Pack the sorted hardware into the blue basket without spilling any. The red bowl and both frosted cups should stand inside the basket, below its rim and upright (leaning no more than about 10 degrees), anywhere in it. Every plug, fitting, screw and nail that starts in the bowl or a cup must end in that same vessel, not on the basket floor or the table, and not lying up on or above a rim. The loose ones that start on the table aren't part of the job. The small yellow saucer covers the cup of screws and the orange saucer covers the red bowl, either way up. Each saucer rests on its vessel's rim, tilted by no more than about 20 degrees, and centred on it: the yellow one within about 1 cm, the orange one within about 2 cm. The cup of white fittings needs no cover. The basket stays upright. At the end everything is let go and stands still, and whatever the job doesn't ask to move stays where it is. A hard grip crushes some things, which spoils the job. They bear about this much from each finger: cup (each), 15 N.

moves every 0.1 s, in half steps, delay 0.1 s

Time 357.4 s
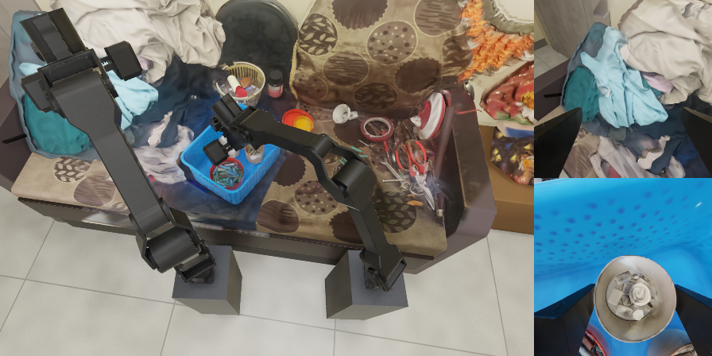C562 R471704386465585540576500565075 L411615371457552574586500551085

hold
hold
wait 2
R500482500
R500462500
R520436501498508500491
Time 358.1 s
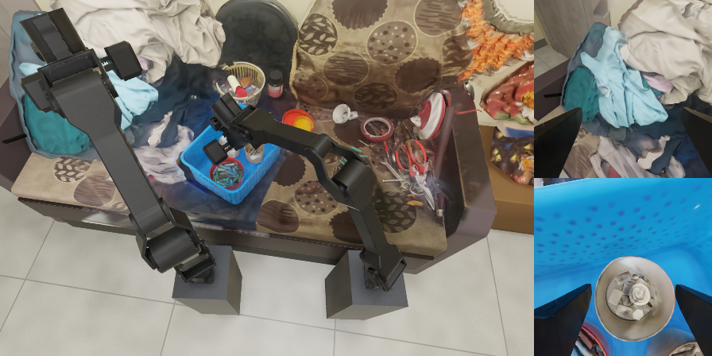C562 R471701387465585540576500565071 L411615371457552574586500551085

R538424504496518500491
R560424507494528502480
R574430509492532502490
R578434509492534504475
R579432511492536504493
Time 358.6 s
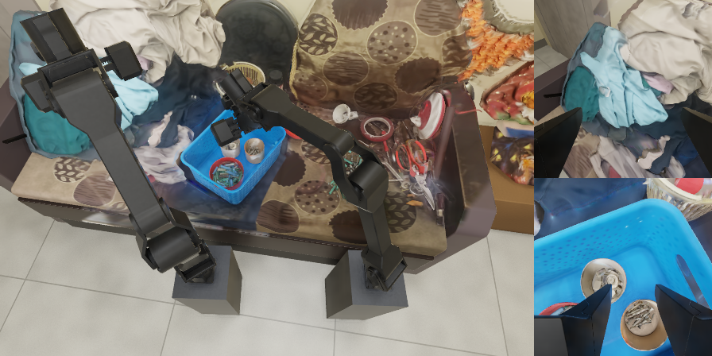C562 R483684388472586543587504549038 L411615371457552574586500551085

R573438511492534504477
R568444509494530502500
R540466504496518502492
R512488501498506502509
hold
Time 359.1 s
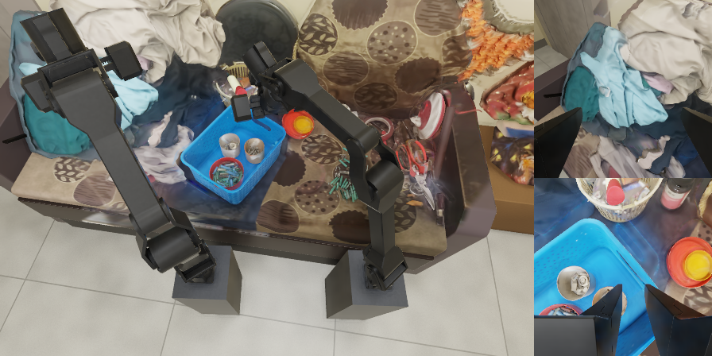C562 R498671390481588544596508527017 L411615371457552574586500551085

hold
hold
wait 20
R511516516500508500500
R543560558494532504500
R582614598490558510500
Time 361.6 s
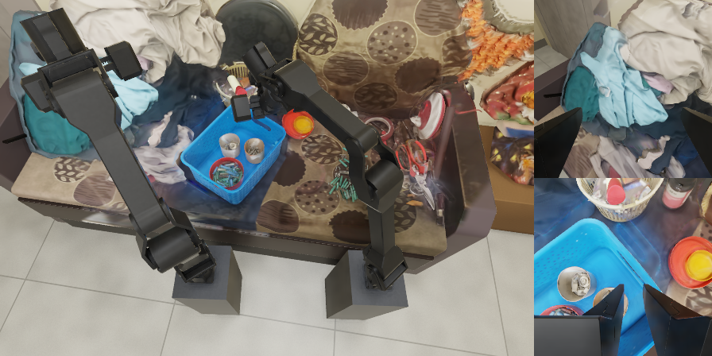C562 R500676394483588545598509520016 L411615371457552574586500551085

R613646611489572513500
R616640591489566513500
R585594556492546508500
R537540522498520504500
R504506504
